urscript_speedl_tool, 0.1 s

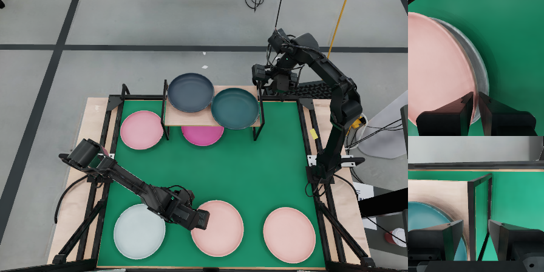R 253 806 582, -29 96 -1, 96 29 -2, 35. L -41 957 81, 41 90 -12, -87 43 24, 5. Camera 1013, 0 91 41, 100 0 0

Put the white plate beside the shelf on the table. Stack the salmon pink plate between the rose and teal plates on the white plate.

speedl(in_tool([-0.003, 0.003, -0.001, -0.02, -0.01, -0.03]), a=5) # right
rq_move(140) # right
speedl(in_tool([0.000, 0.000, 0.000, 0.00, 0.00, 0.00]), a=5) # left
rq_move(255) # left
